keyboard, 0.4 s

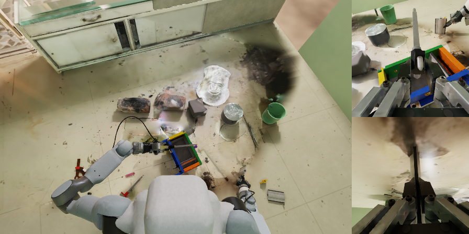R 500 1449 179, 21 71 67, -96 1 29, 5. L -10 1210 327, 91 39 14, 9 15 -98, 19. Camera 1509, 2 91 41, 100 -2 0

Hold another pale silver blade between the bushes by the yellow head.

R> r42 s1 x5 L> x19
